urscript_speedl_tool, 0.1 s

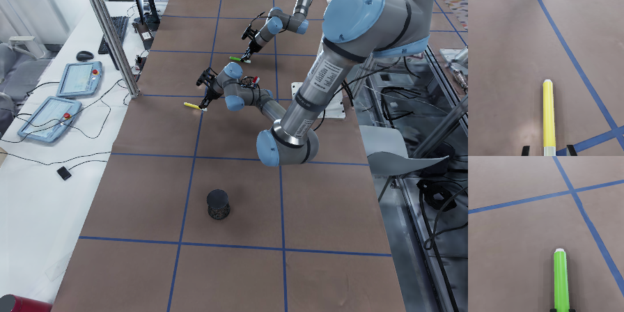R 38 1050 1420, -54 82 18, 32 0 95, 14. L -175 1018 1016, -54 82 19, 34 0 94, 38. Camera 1067, -1 83 56, 100 1 0

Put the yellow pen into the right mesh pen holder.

speedl(in_tool([0.000, 0.000, 0.000, 0.00, 0.00, 0.00]), a=5) # right
rq_move(236) # right
speedl(in_tool([0.002, -0.001, 0.059, 0.00, 0.00, 0.00]), a=5) # left
rq_move(144) # left
